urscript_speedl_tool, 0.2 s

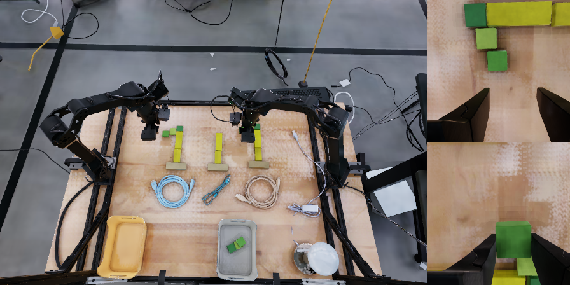R 136 998 510, -13 99 1, 0 -1 100, 27. L -226 945 492, 14 99 -2, -1 -1 -100, 37. Camera 1043, 1 91 41, 100 -1 0

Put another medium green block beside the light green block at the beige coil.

speedl(in_tool([-0.033, 0.024, 0.027, -0.01, 0.05, 0.11]), a=5) # right
rq_move(212) # right
speedl(in_tool([0.000, 0.000, 0.000, 0.00, 0.00, 0.00]), a=5) # left
rq_move(138) # left
